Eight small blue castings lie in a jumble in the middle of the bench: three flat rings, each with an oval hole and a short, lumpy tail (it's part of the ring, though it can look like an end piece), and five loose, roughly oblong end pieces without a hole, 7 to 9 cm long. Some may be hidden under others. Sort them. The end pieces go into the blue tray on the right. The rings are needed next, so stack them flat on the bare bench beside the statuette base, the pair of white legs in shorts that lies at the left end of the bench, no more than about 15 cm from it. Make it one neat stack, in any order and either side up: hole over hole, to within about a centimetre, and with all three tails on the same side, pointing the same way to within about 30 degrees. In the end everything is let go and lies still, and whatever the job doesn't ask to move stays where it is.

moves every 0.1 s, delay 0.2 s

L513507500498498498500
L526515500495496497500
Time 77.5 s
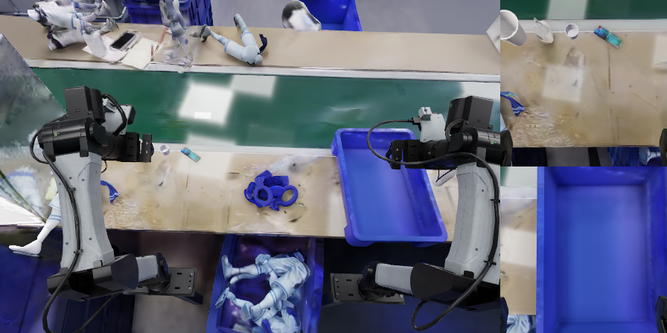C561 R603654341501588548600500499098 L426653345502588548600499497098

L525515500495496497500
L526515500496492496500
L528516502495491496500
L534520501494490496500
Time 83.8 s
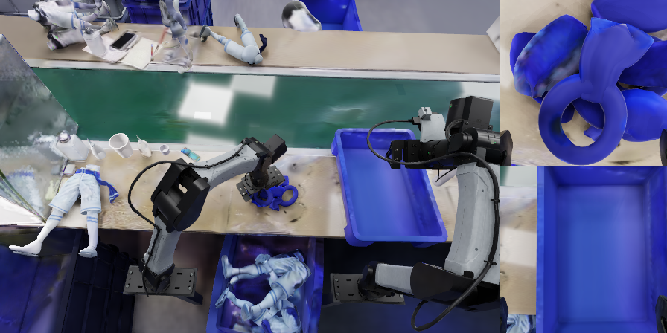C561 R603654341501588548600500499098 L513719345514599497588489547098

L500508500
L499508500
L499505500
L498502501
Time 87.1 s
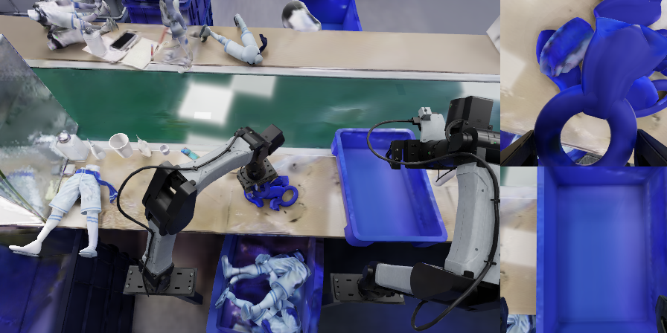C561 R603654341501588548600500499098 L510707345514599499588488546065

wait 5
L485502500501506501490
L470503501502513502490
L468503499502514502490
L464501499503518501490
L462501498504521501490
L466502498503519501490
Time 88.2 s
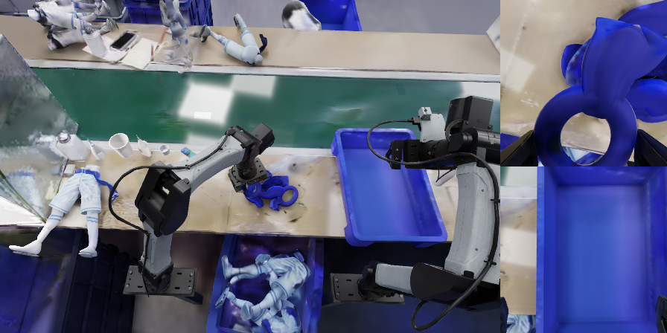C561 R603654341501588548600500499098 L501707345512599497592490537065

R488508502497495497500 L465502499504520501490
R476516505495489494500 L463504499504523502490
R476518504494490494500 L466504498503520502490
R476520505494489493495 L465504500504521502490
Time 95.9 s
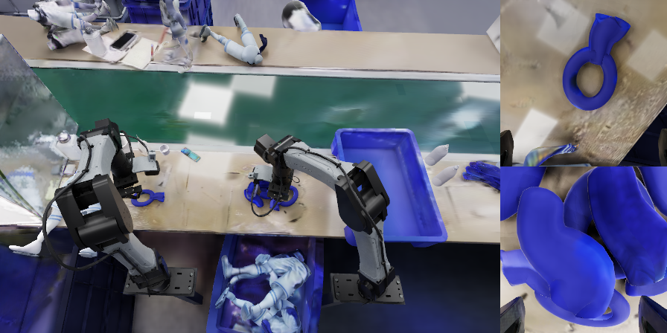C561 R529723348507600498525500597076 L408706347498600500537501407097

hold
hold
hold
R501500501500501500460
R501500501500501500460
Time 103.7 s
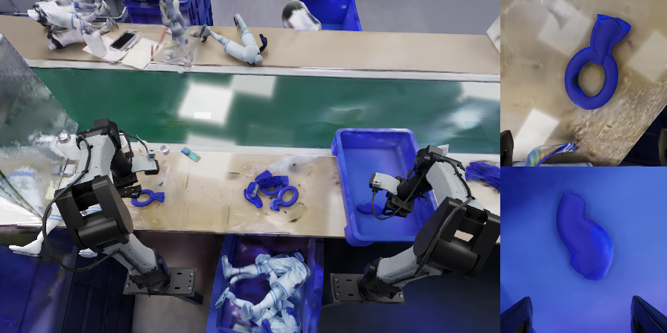C561 R610708332486599502544504590066 L408706347499600500537500407097

R466472514501521498500
R464479513500523498500
R463482513500524497500
R463485512500524497500
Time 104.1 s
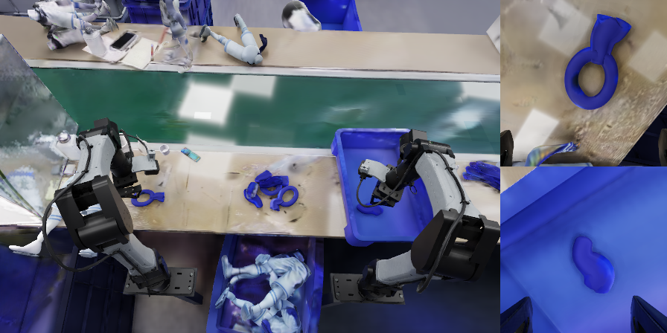C561 R597700336487599502555505583066 L408706347499600500537500407097

R464486512500525497500
R463488513500525497500
R463491513500524497500
R463494513499525498500
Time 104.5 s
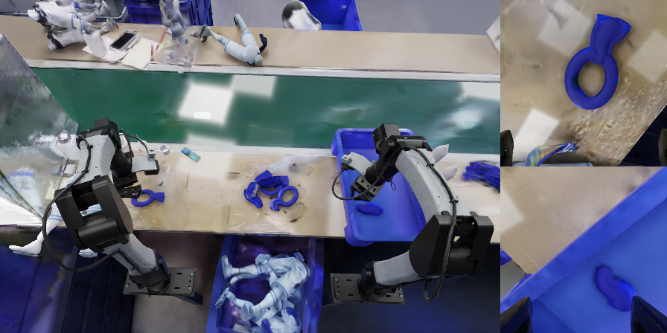C561 R583698338489599503569506572066 L408706347499600500537500407097

R462495513498525498500
R463494514499525497500
R461495515500524497500
R461496515500525497500
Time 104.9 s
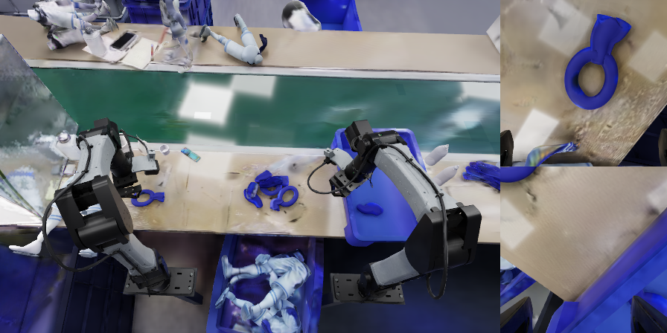C561 R569699340490599500582508557066 L408706347499600500537500407097

R462496514500524497500
R461497515500524498500
R460497515501524498500
R461498514501523497500
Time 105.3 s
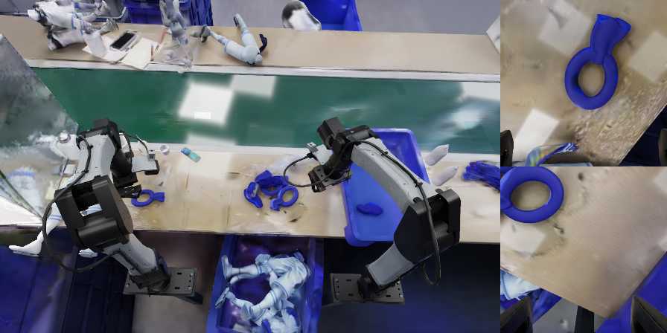C561 R556700343491600499591508540066 L408706347499600500537500407097

R460499513501523497500
R460499514501523497500
R461500513500523497500
R460501513501523497500
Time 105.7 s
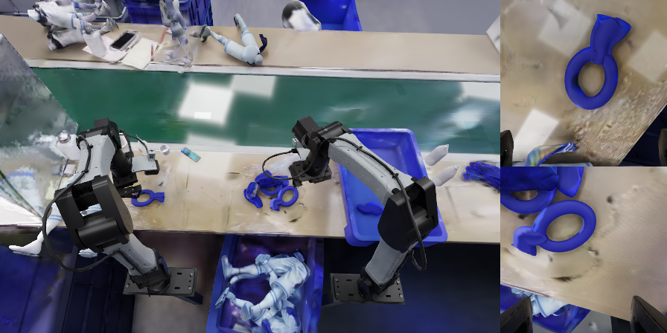C561 R541701346492600499597508522066 L408706347499600500537500407097

R459501513501523497500
R460501513501522497500
R460502513501522497500
R461503513502522497500
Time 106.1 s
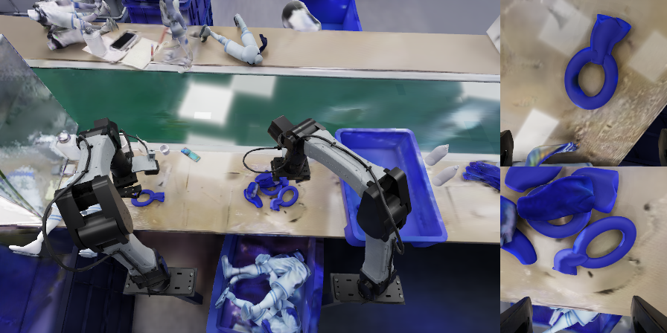C561 R528703348494600497600506503066 L408706347499600500537500407097

R463503512502520497500
R473501509502516497500
R478502509503514498500
R482502508503513498500
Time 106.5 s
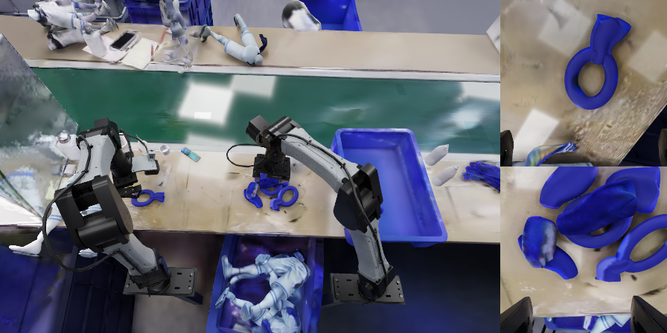C561 R516706350495600496599504485066 L408706347499600500537500407097

R482503507503511497500
R484504506502509497500
R486503506503508497500
R489502505503507498500
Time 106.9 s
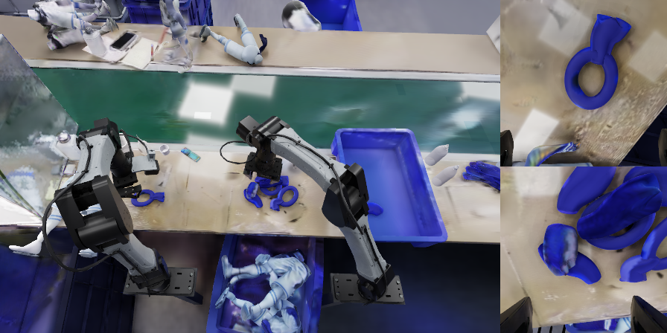C561 R510708352495600496597504475066 L408706347499600500537500407097

R490500505503506498500
R490500504503505498500
R490501504503505498500
R491502503503504497500
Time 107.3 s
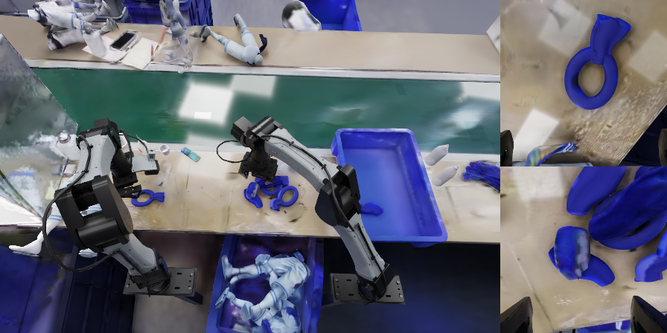C561 R507709353495600496595503469066 L408706347499600500537500407097

R494501502503503497500
R496499503503502498500
R498498503503501498500
R498498503503501498500
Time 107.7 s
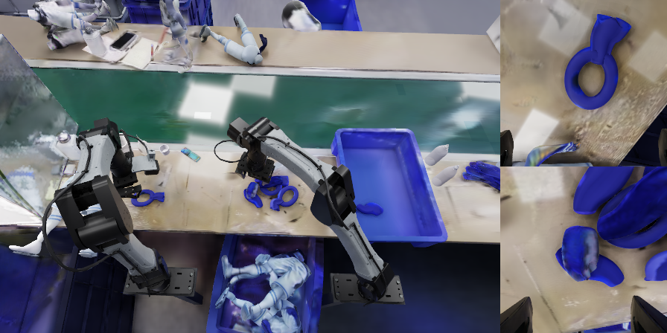C561 R506710352496600496594503466066 L408706347499600500537500407097

R499499503503501498500
R499499503503501498500
R499499502503500498500
R499499501
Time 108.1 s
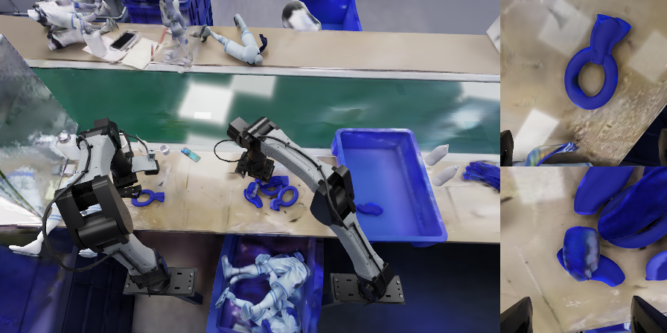C561 R505710353496600497594503465066 L408706347499600500537500407097

hold
hold
hold
hold
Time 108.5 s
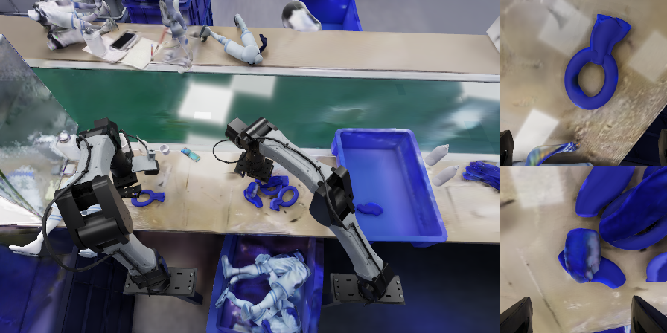C561 R505709353497600499594502466066 L408706347499600500537500407097

hold
R498514496
R497526493
R500532487
R501521486
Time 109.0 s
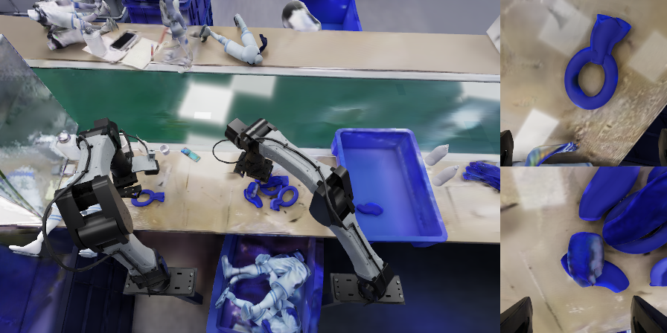C561 R504715353497600499594502466066 L408706347499600500537500407097

R501507491
R501501495
R501498497502501502500
R501497497502501502500
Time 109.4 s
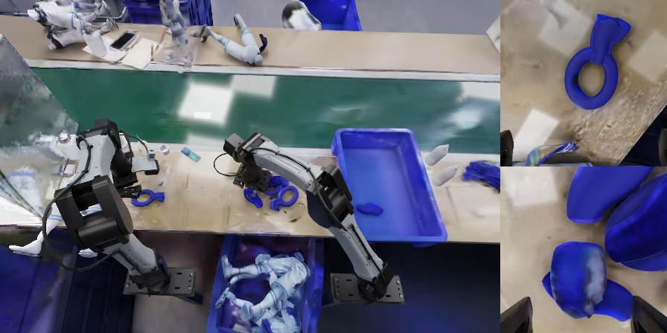C561 R504725350500600497594499466066 L408706347499600500537500407097

R501496497502501502500
R501495498502500502500
R501495498502500502500
R500496498502500502500
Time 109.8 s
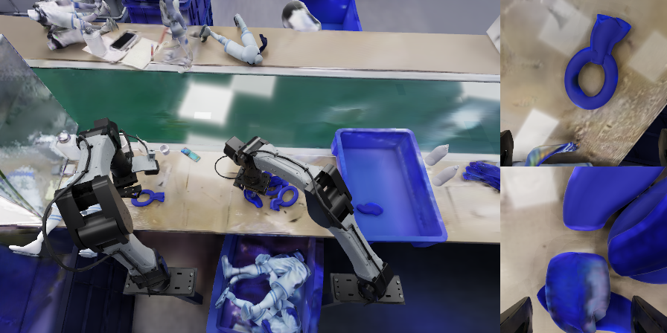C561 R504728350500600497594499465066 L408706347499600500537500407097

R501496498
R501493497
R501492497
R501491498
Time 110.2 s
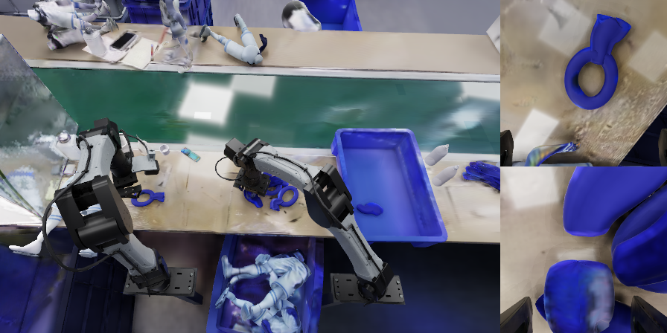C561 R504730350499600497594500465066 L408706347499600500537500407097

R501491498
R501490498
R501490498
R500489499
R499490500
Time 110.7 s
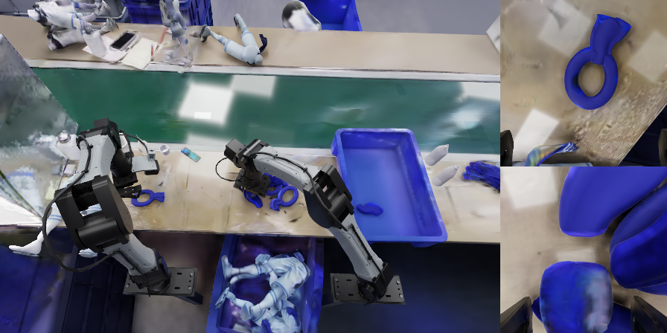C561 R505730350500600497594499465066 L408706347499600500537500407097

R499493500
hold
R501502499
R501502499
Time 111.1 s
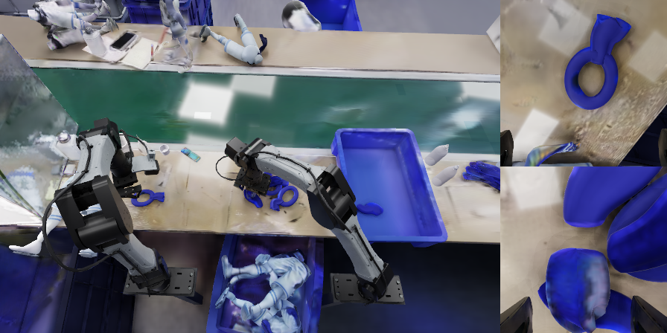C561 R504727350498600499594502465066 L408706347499600500537500407097

hold
hold
hold
R500500500500500500460
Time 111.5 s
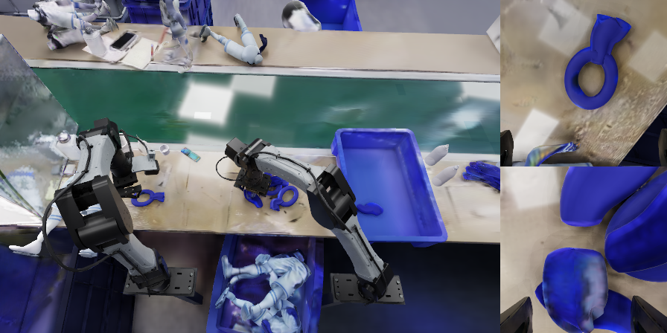C561 R505728350498600499594501465066 L408706347499600500537500407097

R500500501500500500460
R500500500500500500460
R500501500500500500466
R500501500500500500466
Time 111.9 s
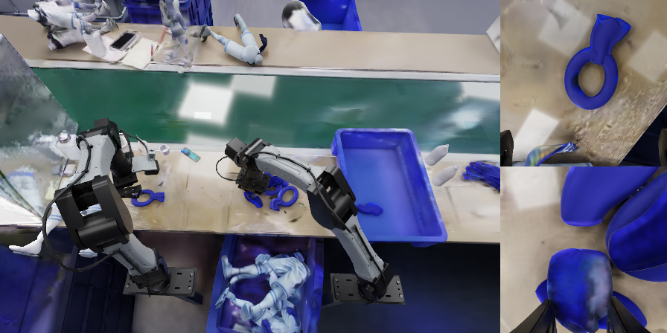C561 R504728350498600499594501465036 L408706347499600500537500407097

R500501500500500500466
R499495501
R498490502
R502474502
R505460505
R515446506502500503490
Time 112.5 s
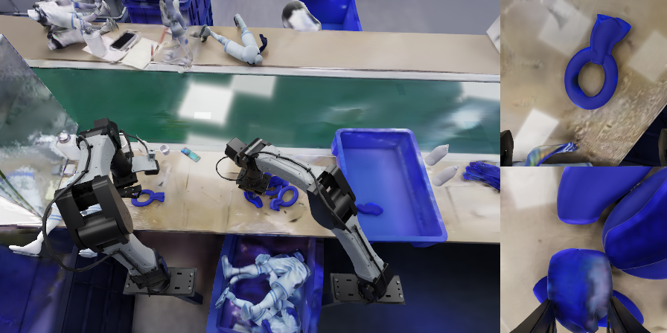C561 R505726349500600497594499465036 L408706347499600500537500407097

R522435507504499504490
R516448510504499505490
R508468512504500505490
R502488509502499502490
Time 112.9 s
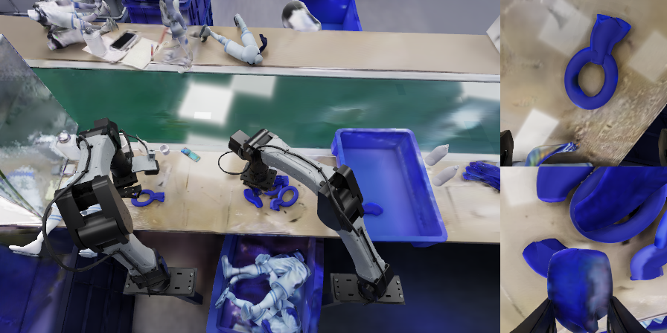C561 R511710348499600497594500465036 L408706347499600500537500407097

R501498504
R501498505
R500498506
R501499505
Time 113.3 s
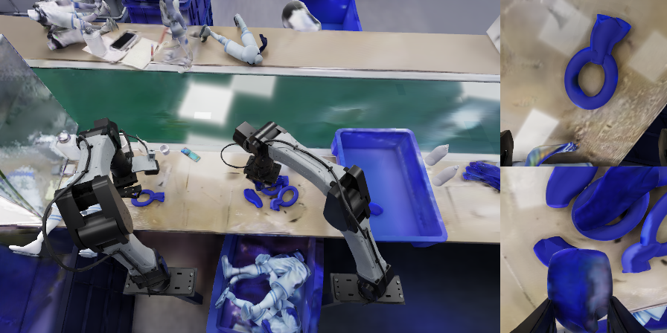C561 R511707349498600499594502465036 L408706347499600500537500407097

R501502503
R502504502
R501505501
R500505500
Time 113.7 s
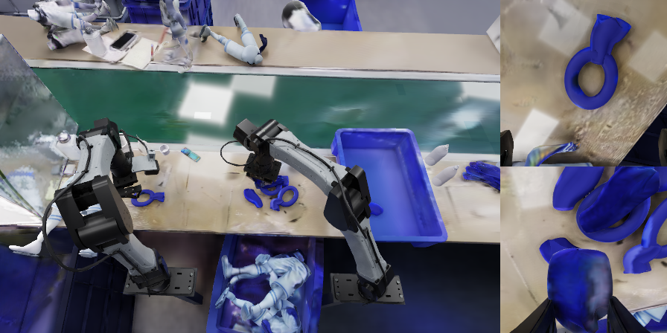C561 R511706350497600500594503466036 L408706347499600500537500407097

R500506500
R500504500
R500502500
hold
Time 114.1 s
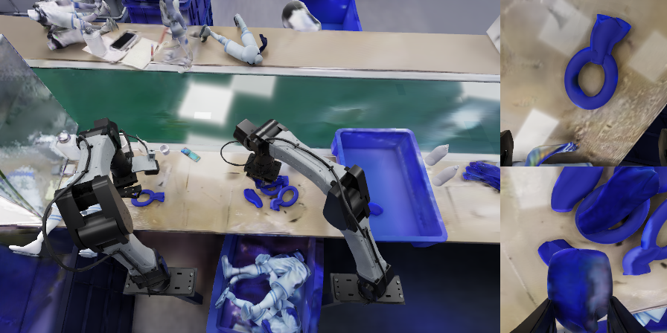C561 R511707350498600499594502466036 L408706347499600500537500407097

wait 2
R514496500
R529492499
R537491497
R539481498
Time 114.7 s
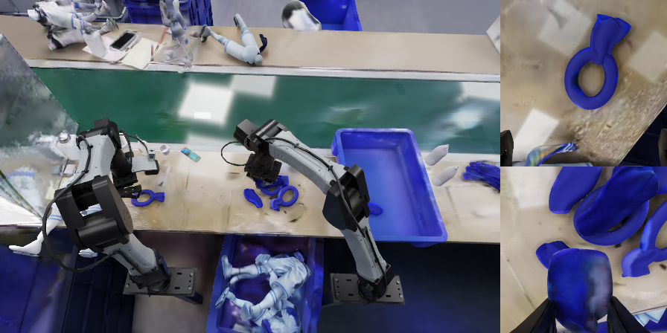C561 R515709350500600497594499465036 L408706347499600500537500407097

R538475497503498503490
R541476495503498502490
R528483496503498502490
R529486496502498502490
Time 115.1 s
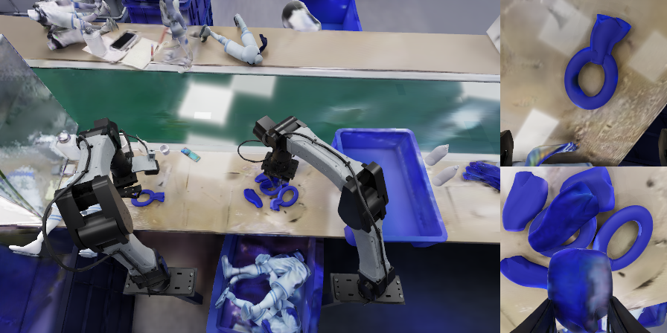C561 R528705351500600496593499464036 L408706347499600500537500407097

R533487495502497501490
R541485494
R530485496502498501490
R530486495503497501490
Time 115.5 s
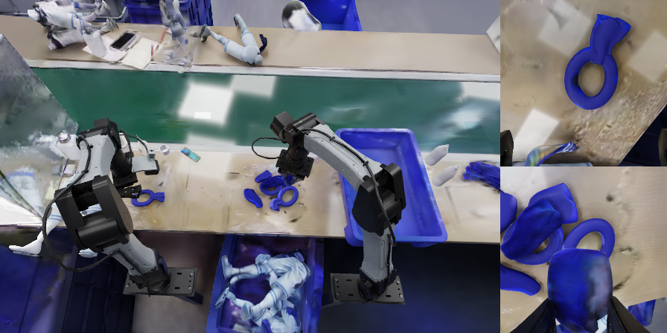C561 R539703351500600496593499463036 L408706347499600500537500407097

R534490493501497500490
R543489493
R531489494502498501490
R531490492502497500490
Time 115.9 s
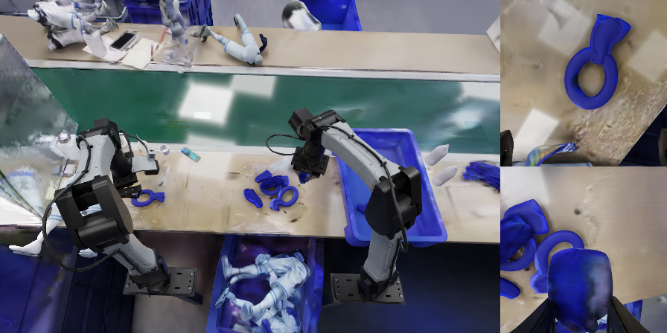C561 R550700352499600496593500463036 L408706347499600500537500407097

R534492490501496500490
R543492492501497500490
R532493492501497500490
R530494491501496500490
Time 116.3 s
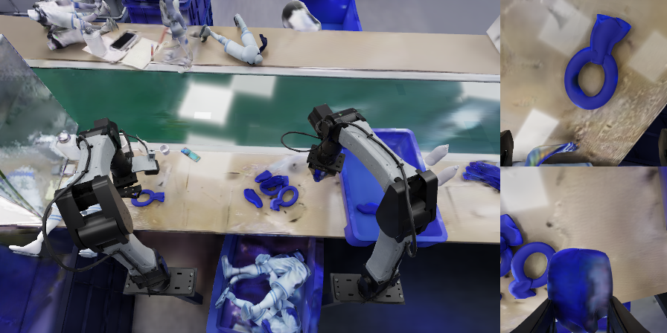C561 R562698353499600497593500463036 L408706347499600500537500407097

R533495490501496499490
R542495490501497499490
R531495491
R530496491501496499490
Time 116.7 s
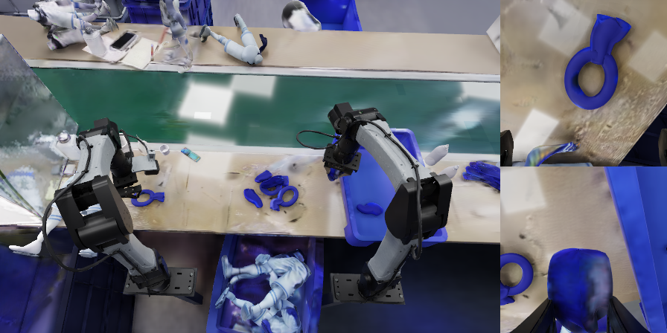C561 R573698353499600497593500463036 L408706347499600500537500407097

R532497491501496500490
R541497491
R529496491501497499490
R527499491501496499490
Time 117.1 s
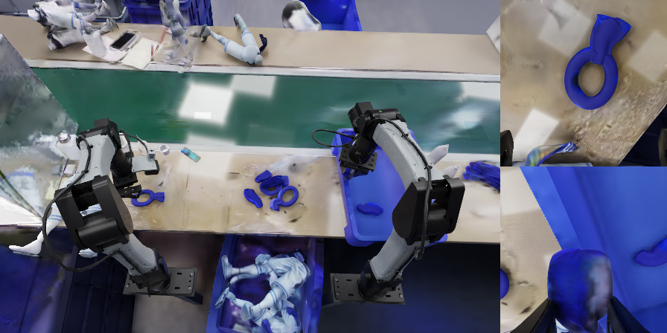C561 R585698353499600497593500462036 L408706347499600500537500407097

R530502491501496499490
R539505491501497499490
R528503493501497499490
R523511493501496499490
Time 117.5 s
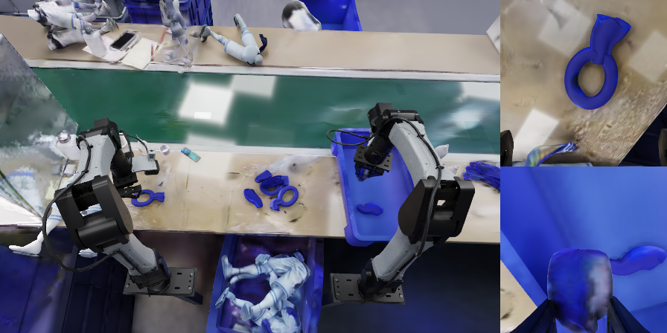C561 R597699352499600496593499462036 L408706347499600500537500407097

R521521494501496500490
R527529492500497500490
R521536491498497500490
R512543491497497500490
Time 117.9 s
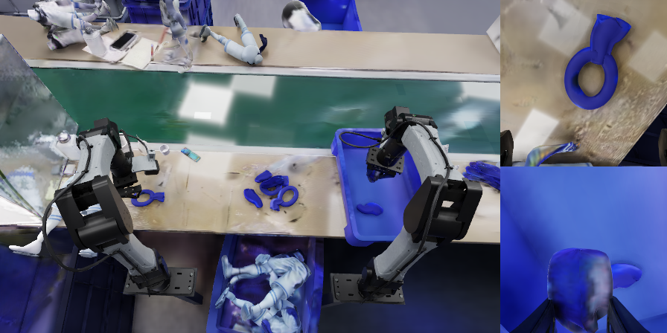C561 R606703353500600499593500463036 L408706347499600500537500407097

R506548490496497501490
R502549489496498501490
R500549489497498501490
R497536489497499501490
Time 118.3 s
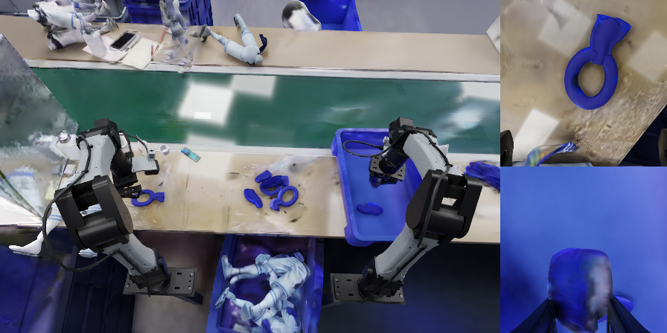C561 R610717354500600500593500465036 L408706347499600500537500407097

R497529488496499501490
R498525491
R498519492498499500524
R497514489497500501524
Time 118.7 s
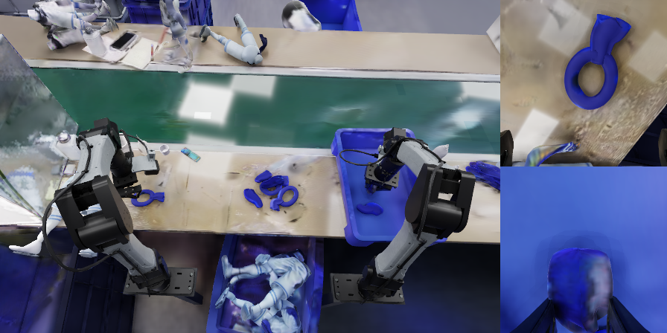C561 R611726354500600500594500465036 L408706347499600500537500407097

R497508490497500501520
R497507491
R498507492
R498507492
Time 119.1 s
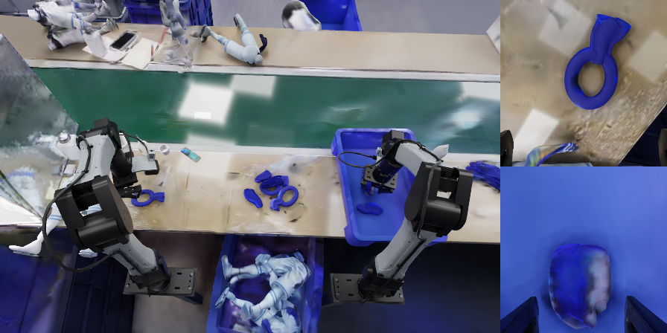C561 R610728353500600499594500466058 L408706347499600500537500407097

R499491496
R500474501
R501458505
R504446515506500498500
